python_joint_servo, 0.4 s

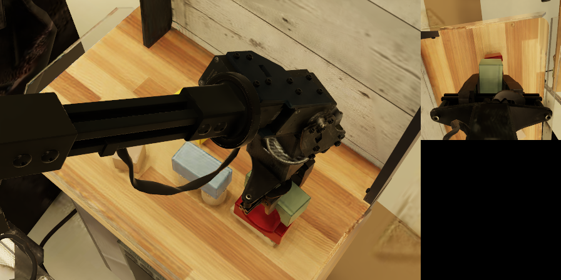R joints -20 9 24 2 59 -105, 280 -97 89, -2 1 -100, -99 12 2, 28. Camera 66 -189 615, 36 30 -89, 64 -77 0
arm.servo_j([-0.345, 0.150, 0.415, 0.037, 1.033, -1.824])
arm.gripper.move(0.028)

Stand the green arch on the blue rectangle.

arm.servo_j([-0.342, 0.126, 0.430, 0.032, 1.005, -1.817])
arm.gripper.move(0.017)
